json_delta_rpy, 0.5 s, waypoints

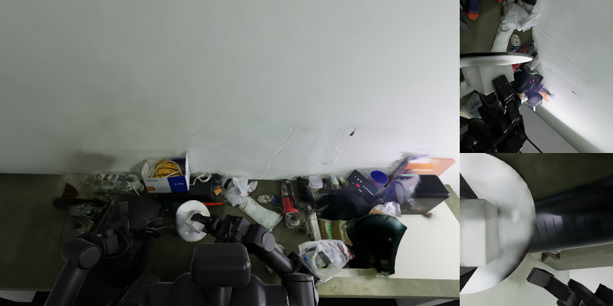R 319 107 266, 35 81 -47, 20 42 88, 65. L 286 224 313, 39 -90 -20, -68 -42 60, 92. Camera -118 -17 1206, 67 -1 -74, 1 -100 2

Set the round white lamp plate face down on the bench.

{"right": {"position": {"x": -67.6, "y": 52.5, "z": -157.8}, "rotation": {"roll": -21.3, "pitch": 31.8, "yaw": 5.1}, "grip": 0.23}, "left": {"rotation": {"roll": 0.0, "pitch": 0.0, "yaw": -0.1}}}
